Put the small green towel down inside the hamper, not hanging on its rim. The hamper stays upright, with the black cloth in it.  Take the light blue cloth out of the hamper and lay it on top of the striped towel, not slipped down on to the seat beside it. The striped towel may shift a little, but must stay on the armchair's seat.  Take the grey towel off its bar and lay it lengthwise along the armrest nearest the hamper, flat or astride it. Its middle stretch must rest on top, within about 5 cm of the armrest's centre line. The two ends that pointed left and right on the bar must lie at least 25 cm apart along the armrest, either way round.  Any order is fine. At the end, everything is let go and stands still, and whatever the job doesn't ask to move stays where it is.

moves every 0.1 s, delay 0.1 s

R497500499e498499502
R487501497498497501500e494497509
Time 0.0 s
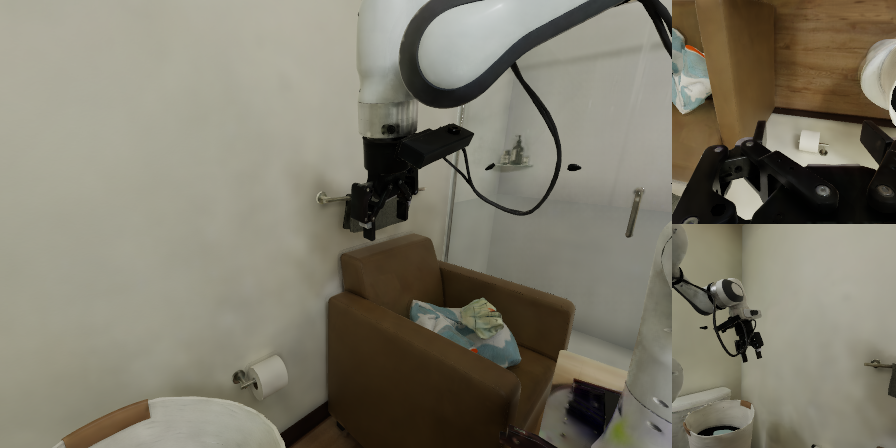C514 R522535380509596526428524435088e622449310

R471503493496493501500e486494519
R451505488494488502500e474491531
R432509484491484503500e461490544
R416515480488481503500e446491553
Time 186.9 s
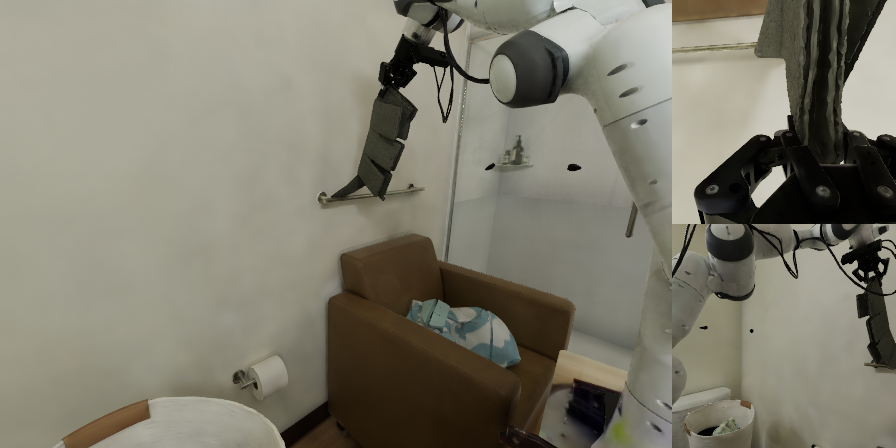C514 R538456508465577553418503442036e584463371

R500510496496498501490
R500509497496499501490
R501508498497499501490
R501505499
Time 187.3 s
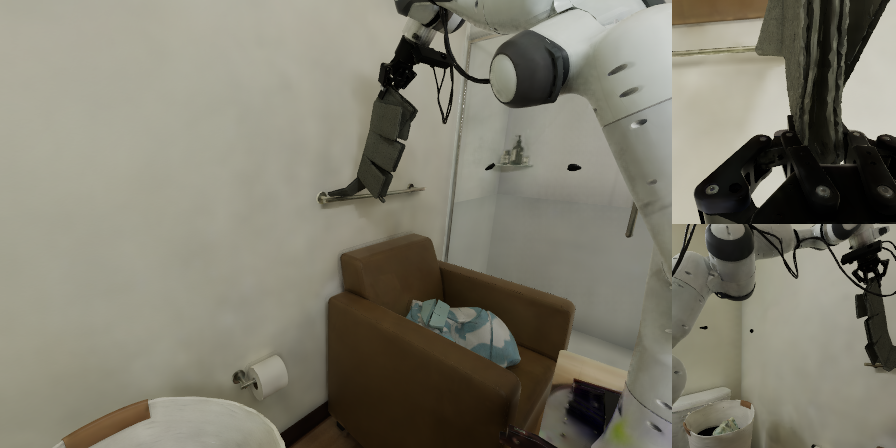C514 R538457507464579550419501441036e585463371

R500504500
hold
hold
hold
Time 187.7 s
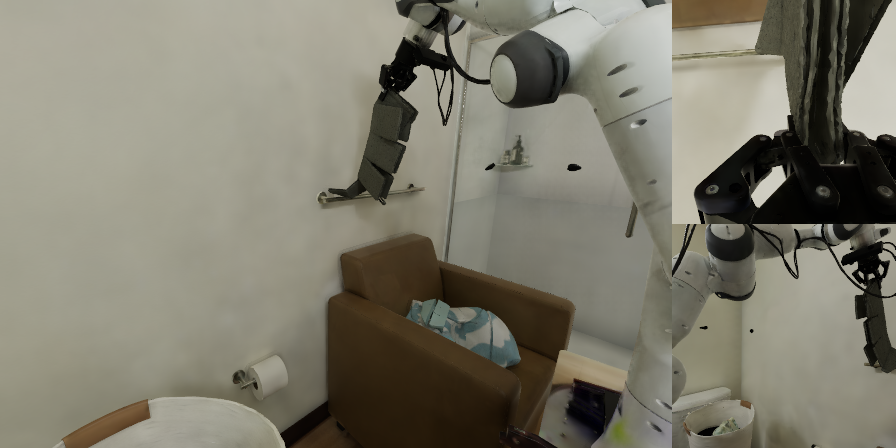C514 R538458507464579550419500441036e585463371

hold
hold
hold
hold
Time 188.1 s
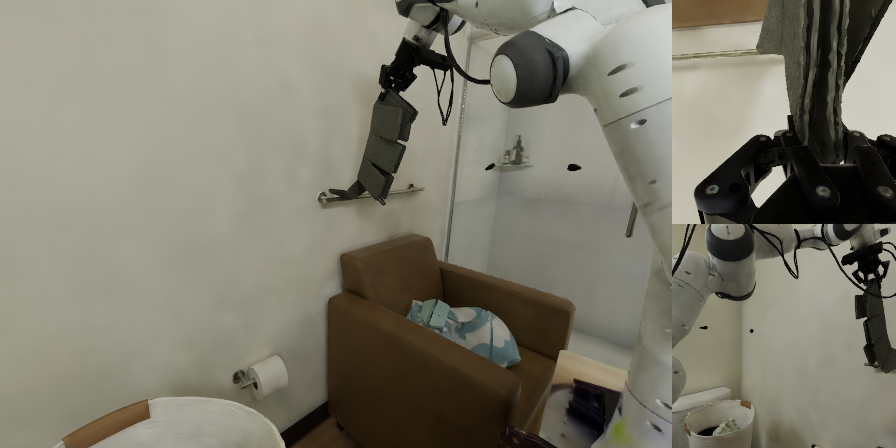C514 R538458507464579550419500441036e585463371

hold
hold
hold
hold
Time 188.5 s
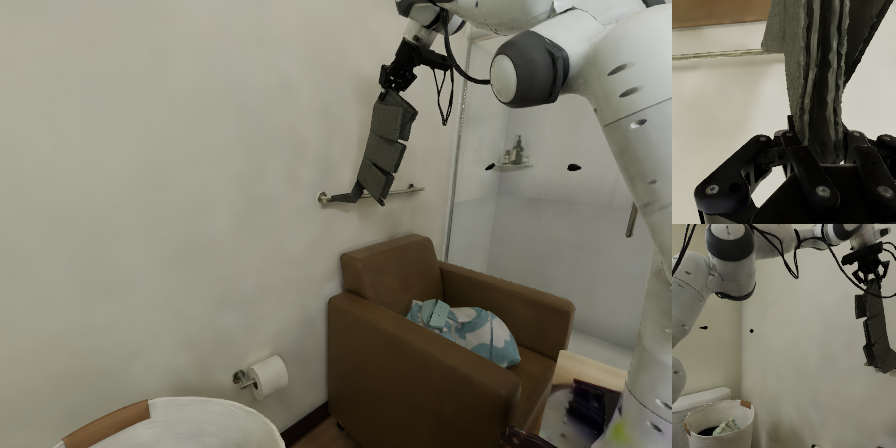C514 R538458507464579550419500441036e585463371

hold
hold
hold
hold
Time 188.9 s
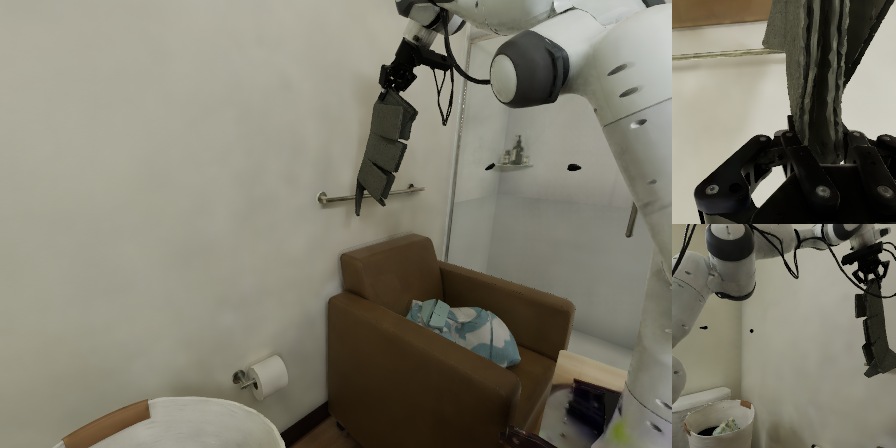C514 R538458507464579550419500441036e585463371

hold
hold
hold
hold
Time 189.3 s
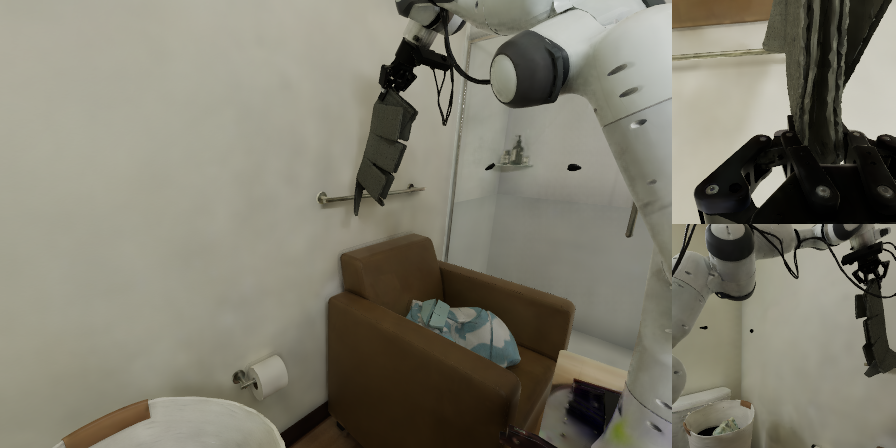C514 R538458507464579550419500441036e585463371

hold
hold
R497513496498503501490
R493527492496505502490
R492538488495507502490
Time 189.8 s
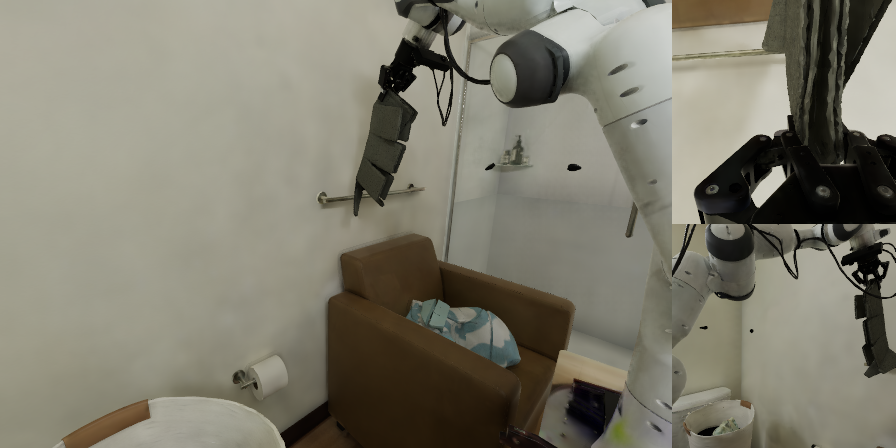C514 R536460507464579549419499441036e584462370

R491545485493509503490
R492547482492509503490
R494546481492509504490
R496546481492509504490
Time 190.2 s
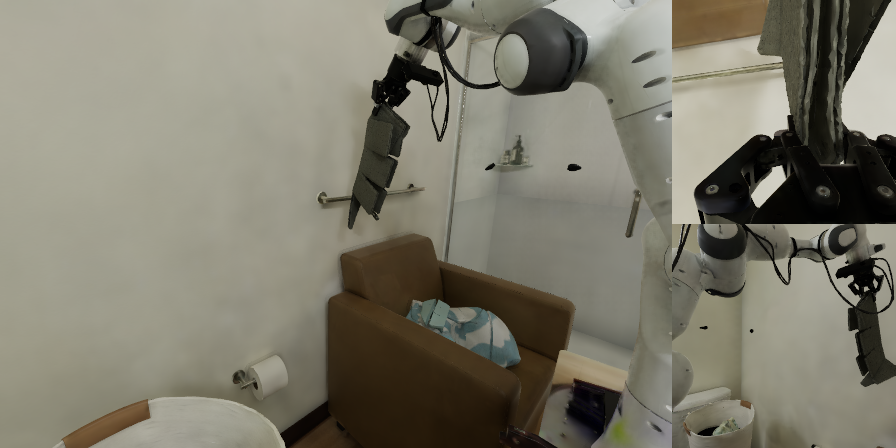C514 R531475503466582546415493448036e582459363

R496546480492510504490
R496544480493510504490
R495544480493510504490
R494544480493510504490
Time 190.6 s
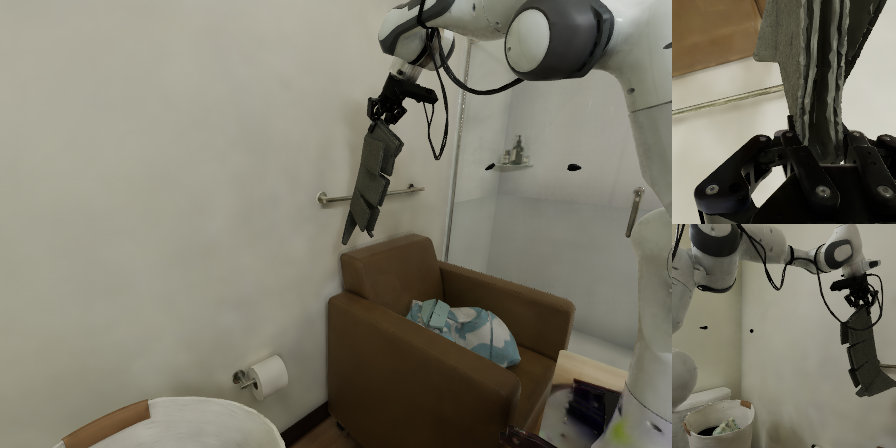C514 R529487499467584543412488454036e582457358

R495543481493509504490
R495543482493509504490
R495543483493510504490
R495541483493510503490
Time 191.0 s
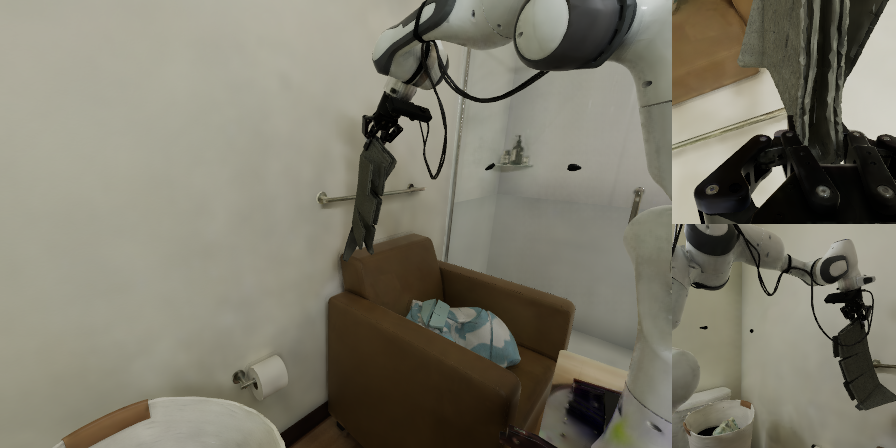C514 R526501495467586539409482462036e582456355

R494541483494510503490
R494540483494510504490
R494539484494510504490
R493540484493510504490
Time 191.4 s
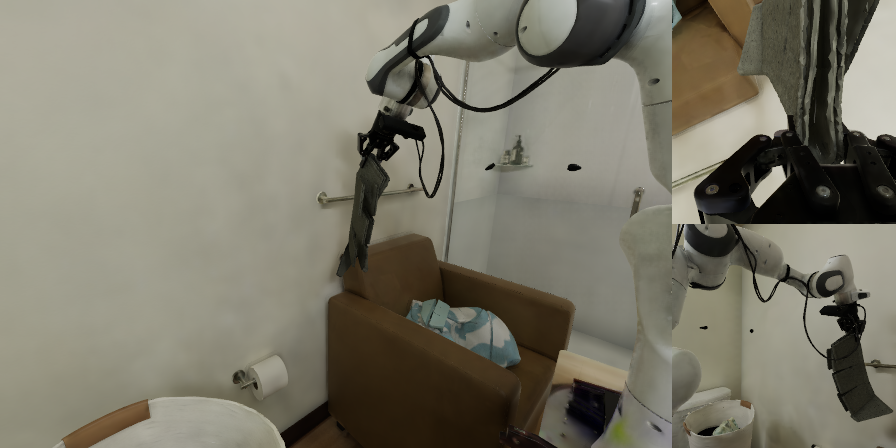C514 R523515490468588535407478471036e580456354

R492540484493510505490
R491539486494510505490
R489541488494510505490
R488542489494511505490
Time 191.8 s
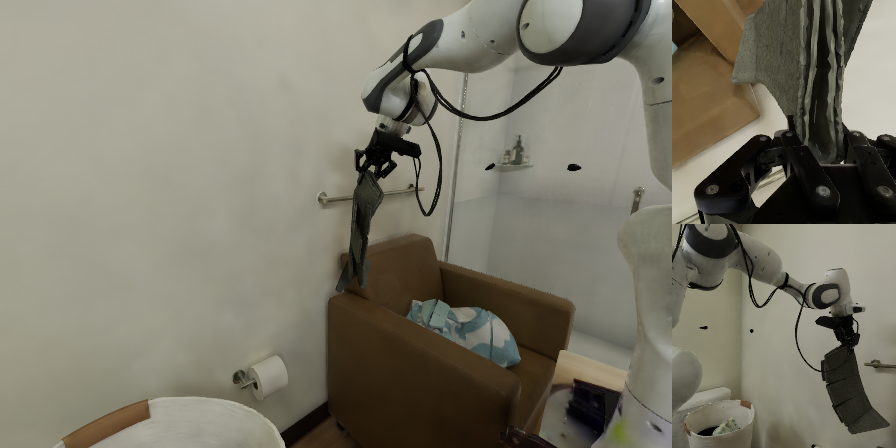C514 R520527485468590531406473479036e579456353

R489541491494511504490
R489542501493515506490
R488541511492520508490
R489537524492524509490
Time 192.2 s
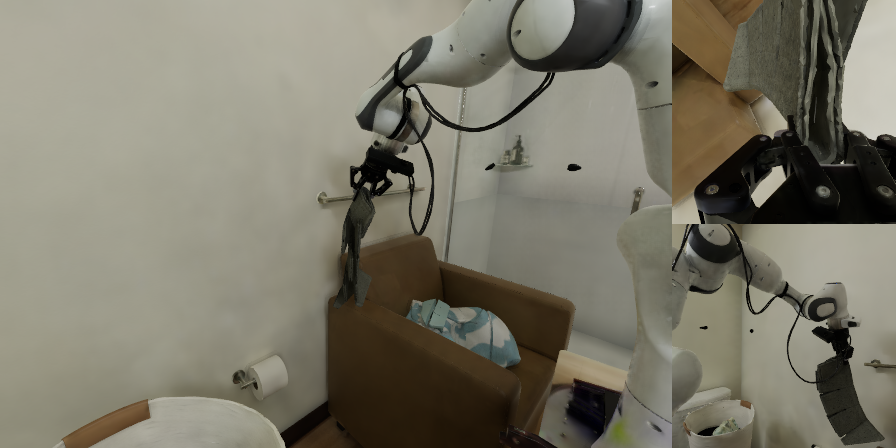C514 R516541481465590526406465495036e574459354

R491533534492526509490
R491528542493526510490
R489525546493526510490
R488525547492526510490
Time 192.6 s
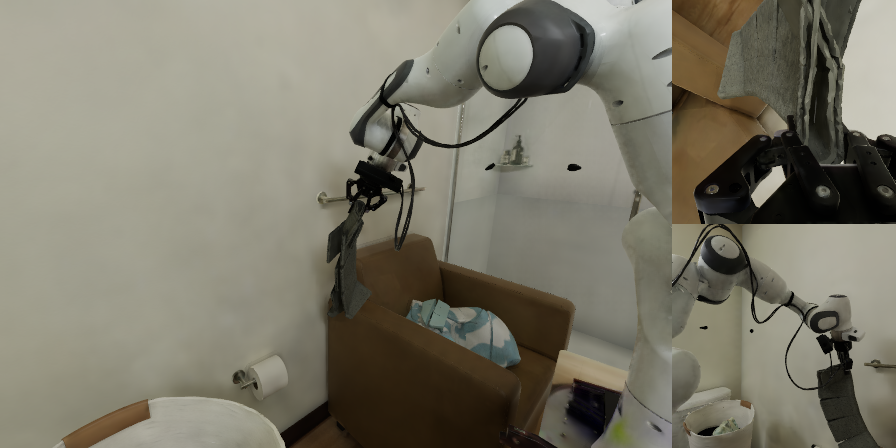C514 R514550488463589527411458516036e568465359

R488526547492527511490
R490519536494520508490
R490518533494518507490
R490515531494517507490
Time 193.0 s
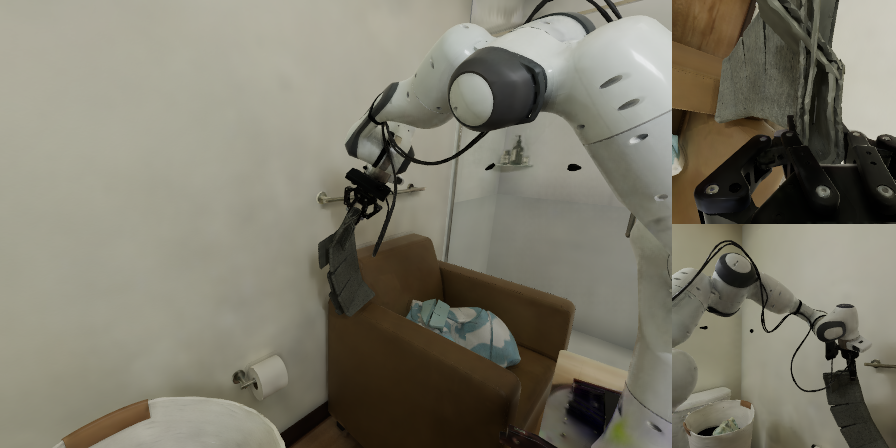C514 R512557497462588529420453537036e563472365

R489513530494516508490
R492510524495512506490
R494510522496510505490
R495509520496510505490
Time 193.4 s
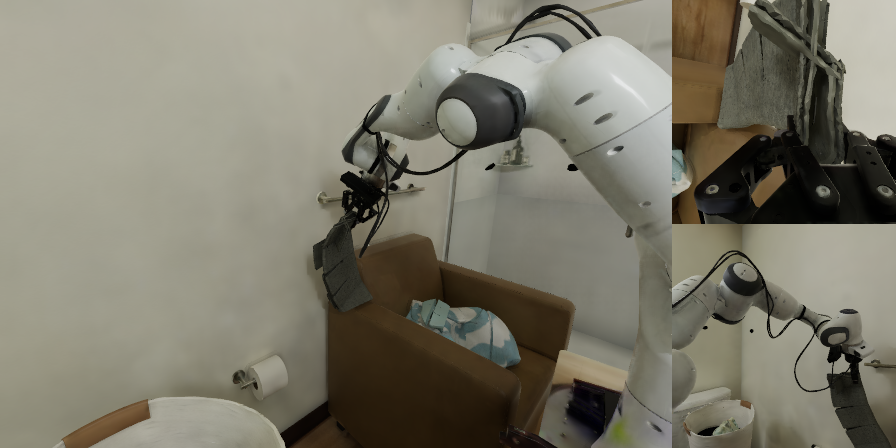C514 R510560502460586531428450548036e560477369

R495509518496509505490
R495509518496509504490
R495508517496508504490
R495508516496508504490e502513516
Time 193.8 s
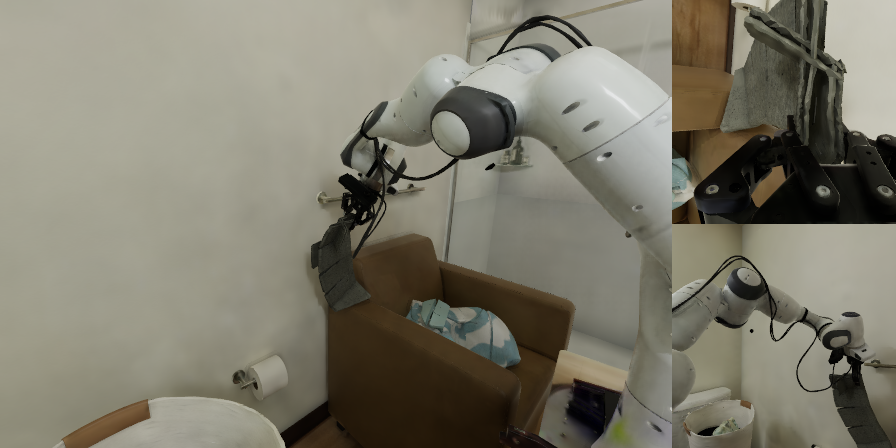C514 R509562505460586532433449554036e560480372

R495508516496508504490
R497506515497507504490
R499504513498505503490
R499502511498504502490
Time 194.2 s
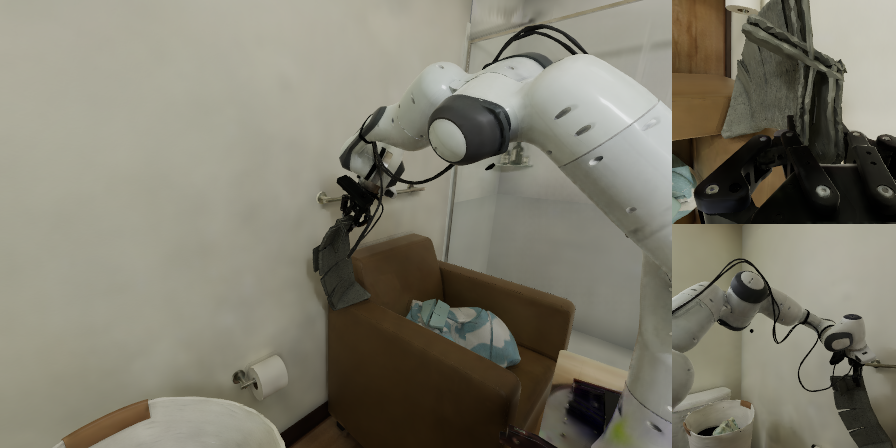C514 R508564507459586531437449558036e560482373

R498501510499503502490
R498500509499503502490
R498501508499503502490
R499501507
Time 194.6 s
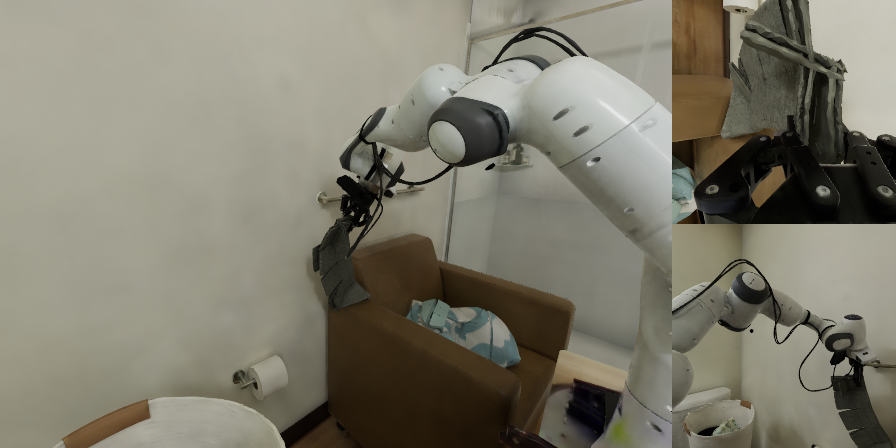C514 R508564508459586532438448560036e560483375

R500501505
R500501503
hold
hold
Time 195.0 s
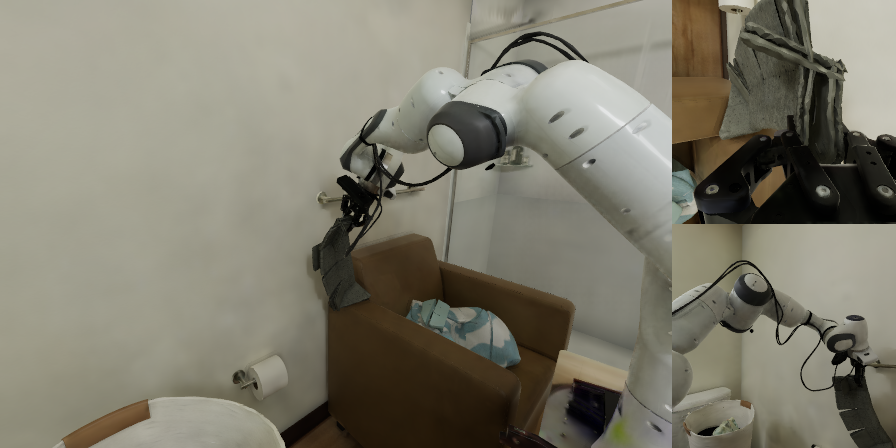C514 R508564509459585532440448561036e560484376

hold
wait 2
R507509489
R513519480500502502490
R517525474500502502490
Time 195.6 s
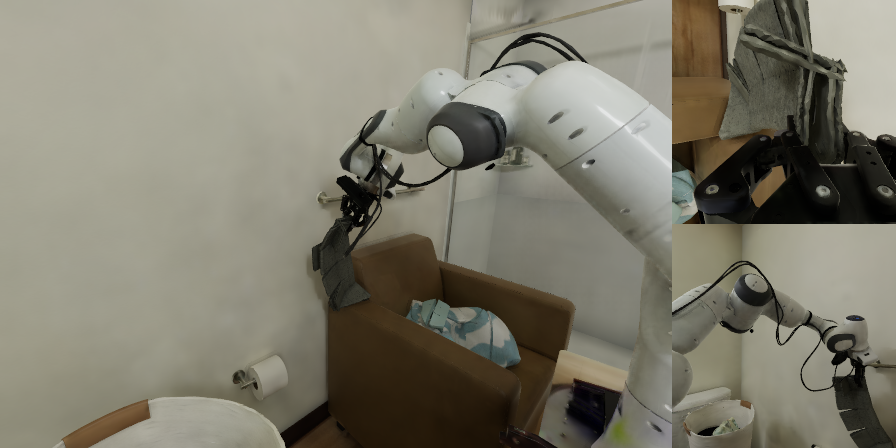C514 R508566509459585532441448562036e560484375

R521530466501502503490
R522529459501502503490
R522525458501501503490
R523524455501501503490
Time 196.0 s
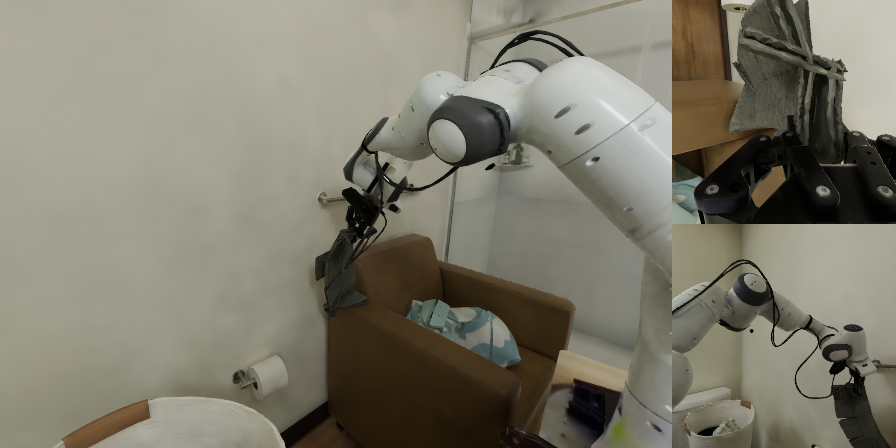C514 R513576504458584534445446564036e560482374

R524524453501501503490
R524523455501501503490
R526524454500502503490
R527525454500503504490
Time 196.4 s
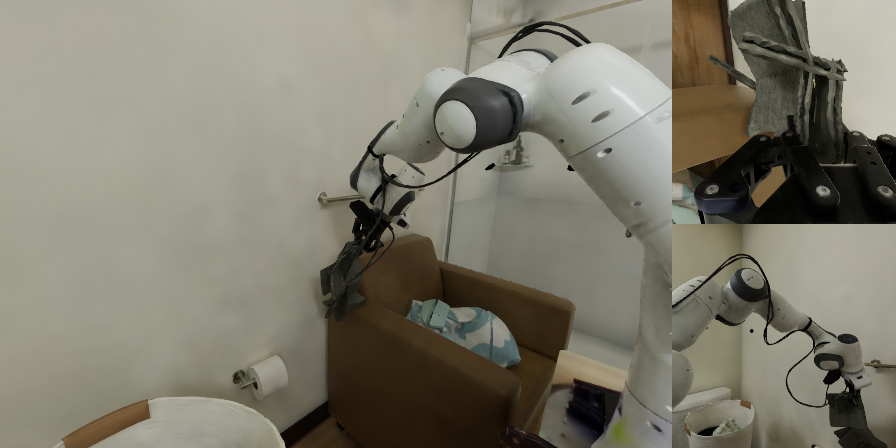C514 R518584495455582536449444565036e561478371

R526523457500503504490
R527524457499505505490
R527525457499507507490
R526523459498508507490
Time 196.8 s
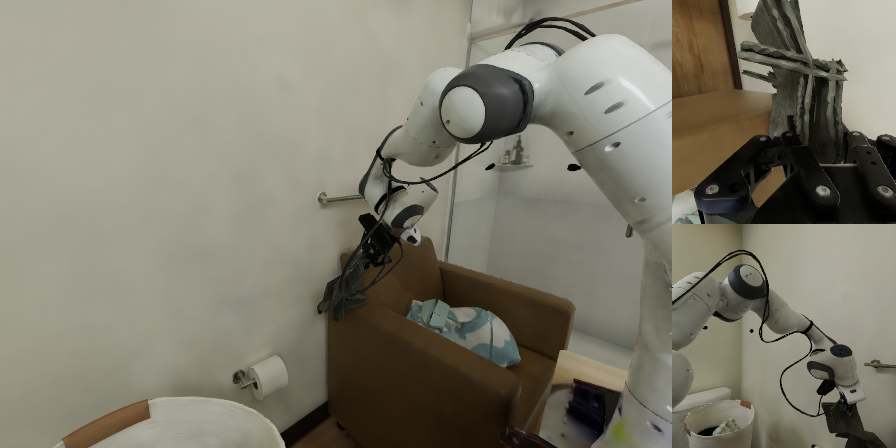C514 R524594486453579538458441570036e562476370

R528524459498509507490
R529523459498509508490
R527521461498509507490
R530522462499508507490
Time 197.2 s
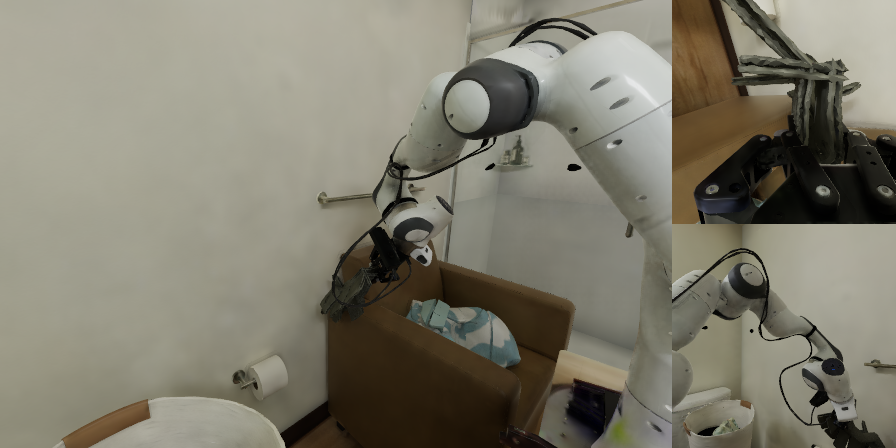C514 R530602479451577542470440575036e563475370

R532523465499506508490
R529518470500504506490e515490503
R535519477501503505490
R539520482502502504490
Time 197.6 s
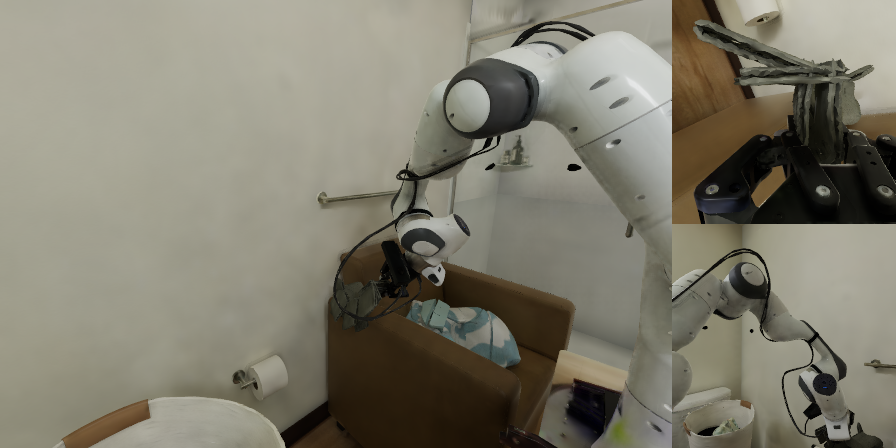C514 R537610472449574544479440577036e564475371

R532514486502500503490
R536518487502500502490
R538522488503499502490
R532519488
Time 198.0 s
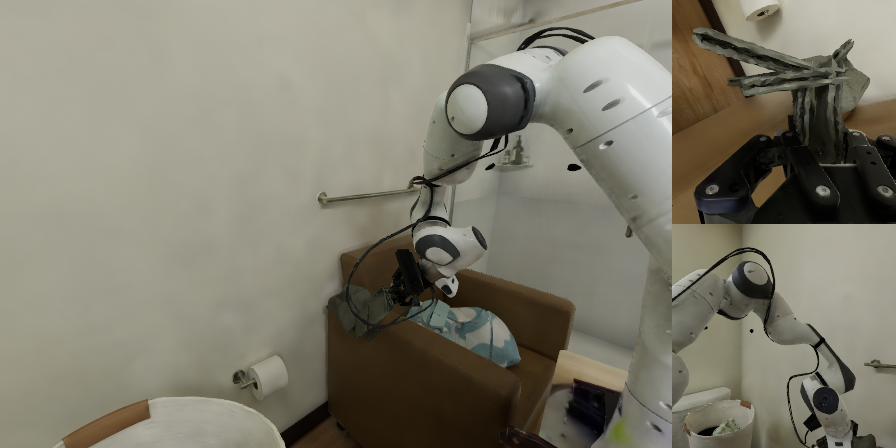C514 R546616471446571546483438576036e567477376

R537523489503500501490
R540524490503500501490
R534519491
R537520491503500500490
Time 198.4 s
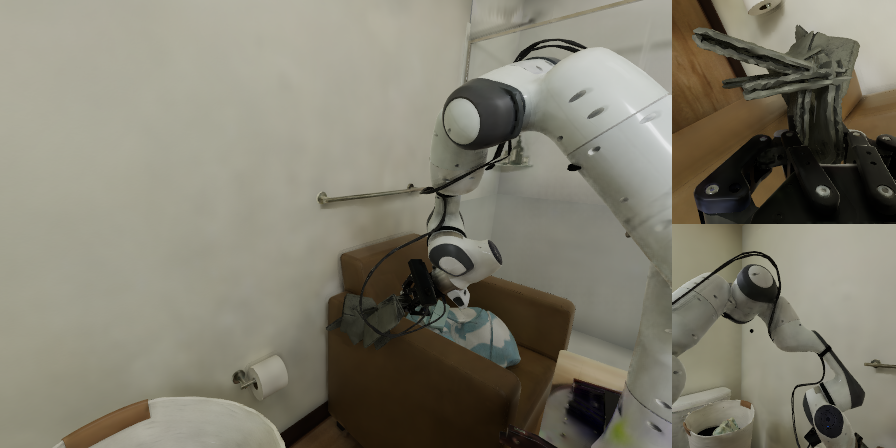C514 R554621470444569547486436576036e568480380

R536519492503500500490
R535518491503500500490
R529513492
R527511492
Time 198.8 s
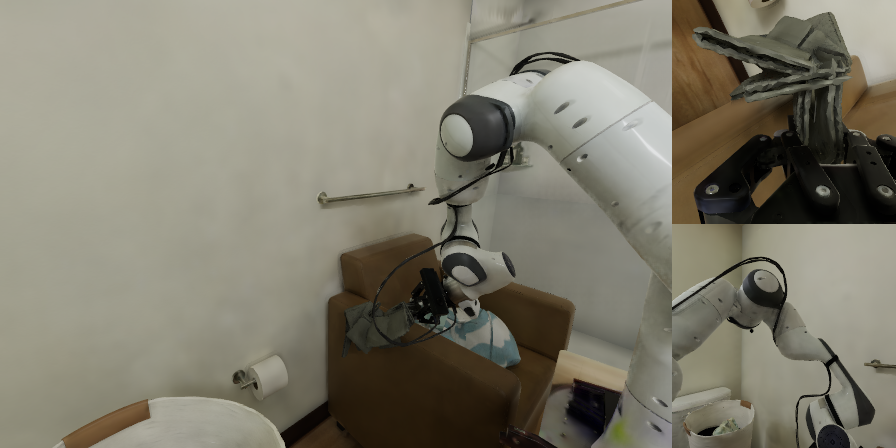C514 R561627469443567548487435575036e569484384

R525509492503500498490
R523508492503500499490
R523508492
R522507492
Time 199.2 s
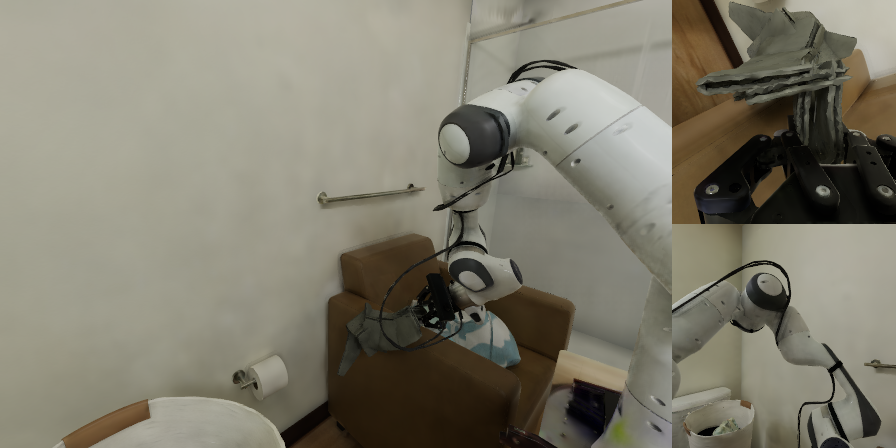C514 R564629469442566549488434574036e569486386

R522506492
R520505493
R519504493
R518503493502501498490
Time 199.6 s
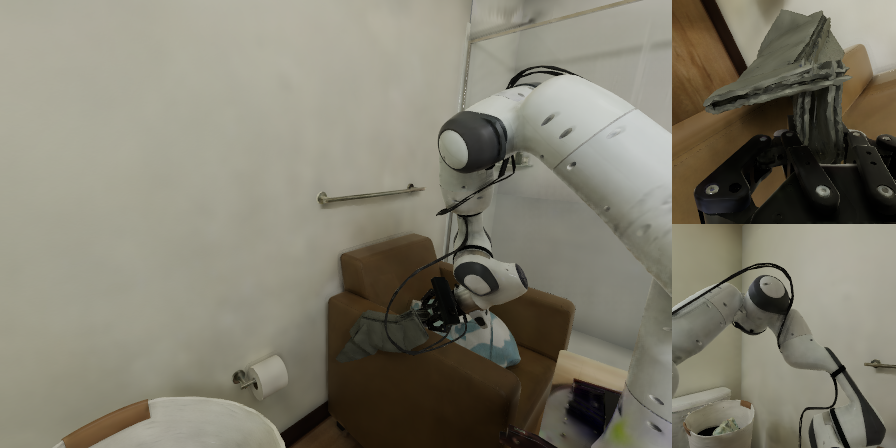C514 R567631469442565549488434574036e570488388

R516502493
R514501494
R512500493
R512499493
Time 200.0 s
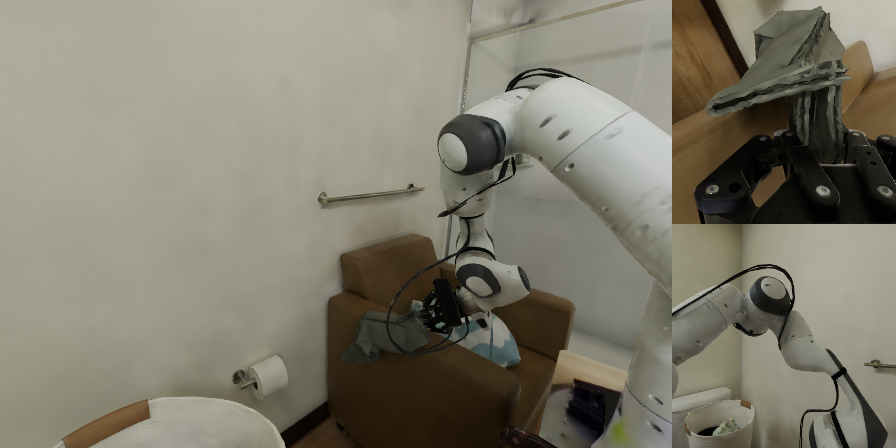C514 R568632469442565549489434574036e570489388

R511499494
R511499493
R510499494
R507498494
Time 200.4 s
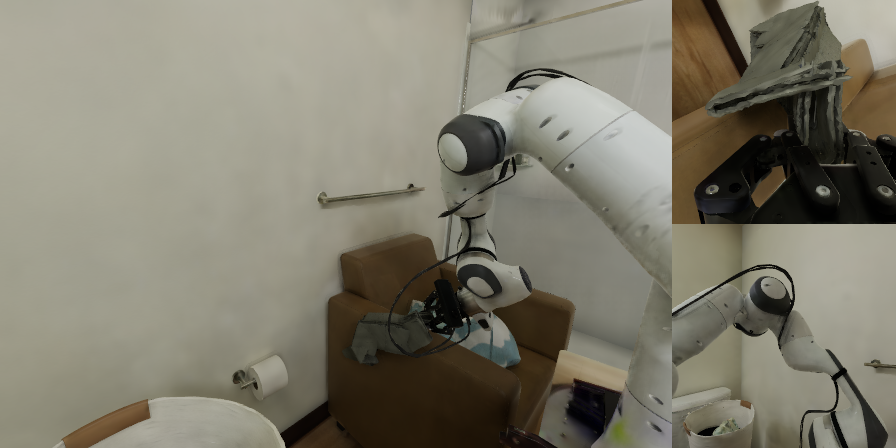C514 R570633468443565550488433574036e570489388

R503498496
R500497498
R498497499
R498497500
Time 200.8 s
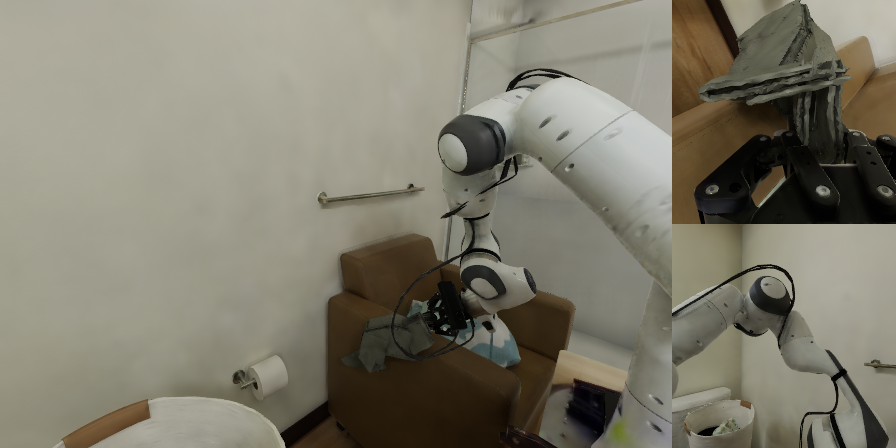C514 R571633467444566550488433573036e570488388

R498497500
R498497500
R499498500
hold
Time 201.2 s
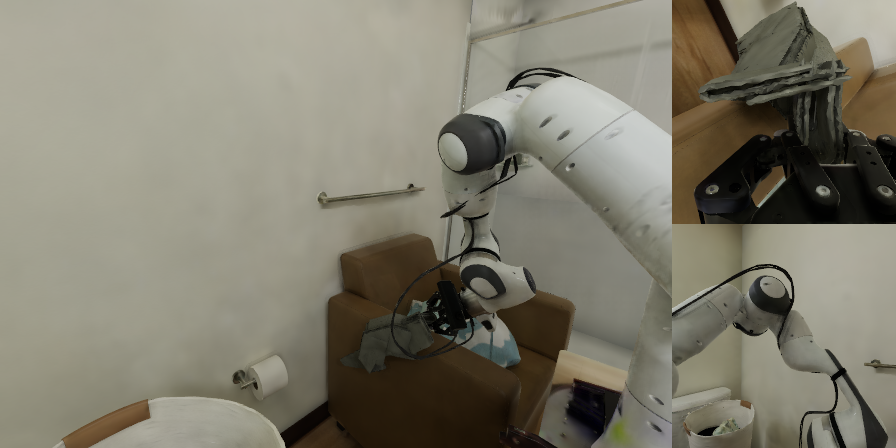C514 R571632467443565550487433573036e570488388

hold
hold
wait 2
R491483499500498497490
R482465499499496494490
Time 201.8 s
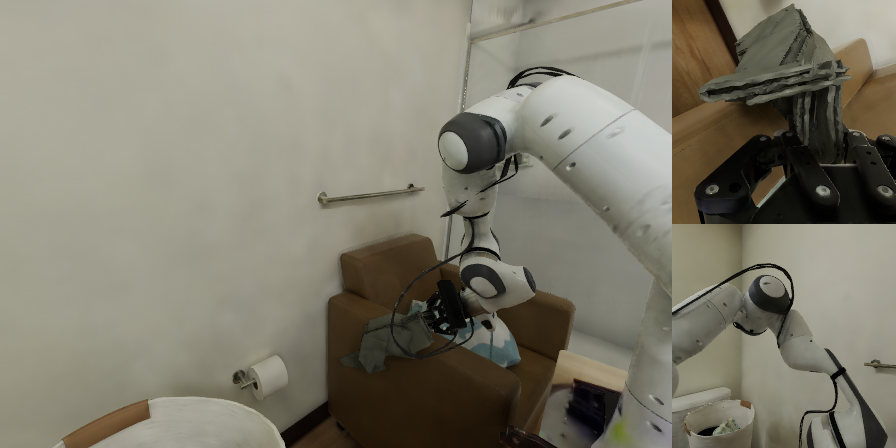C514 R571631467444565550487433573036e570486386

R473448498499493492490
R467437496498492491490
R466432494498492491490
R468432493498493491490
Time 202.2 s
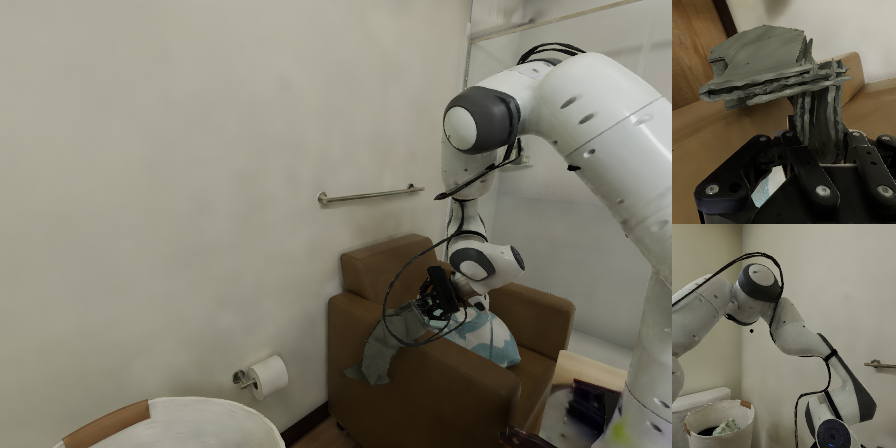C514 R562617468447571547476434572036e570476378

R470434493498493492490
R471435495498493492490
R470436498498494493490
R469436500498494493490
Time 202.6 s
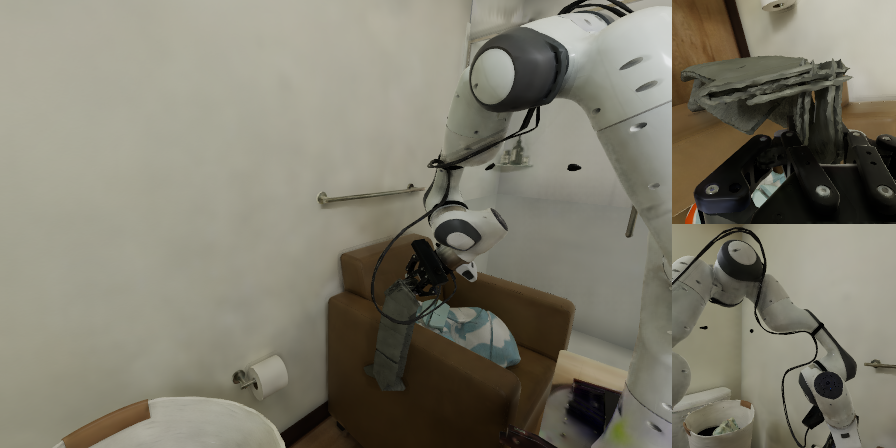C514 R553599467450576542465438571036e575464366

R467436503499495494490
R465437506499495494490
R463437509500496495490
R462437512500496496490
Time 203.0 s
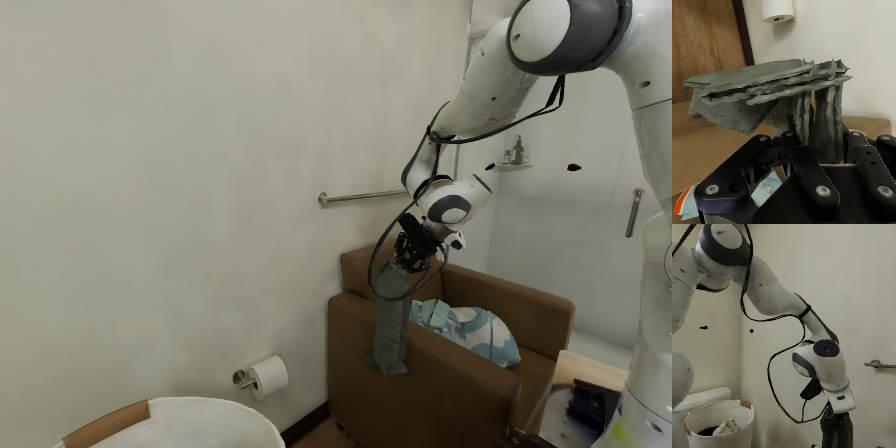C514 R543582466453580537457442570036e581457358

R461437513500497496490
R462438514500497496490
R461438514500497496490
R461439514500497496490
